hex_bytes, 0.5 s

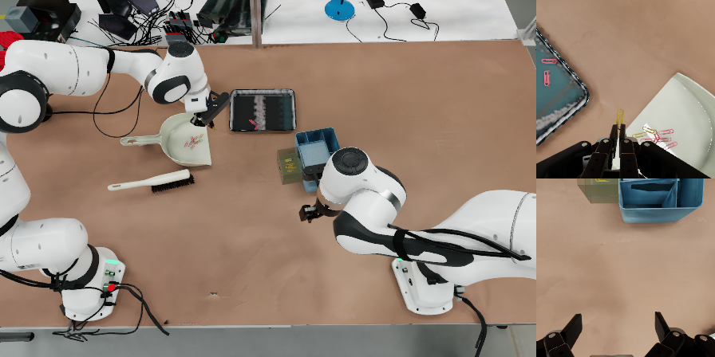R 162 955 308, 1 100 0, 98 -1 20, 88. L -211 1048 692, 7 100 -2, -64 2 -77, 7. Camera 1141, 0 91 41, 100 0 0

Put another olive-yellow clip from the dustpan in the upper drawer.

800800800800800800002B5D78375F8528AC5E6FF2
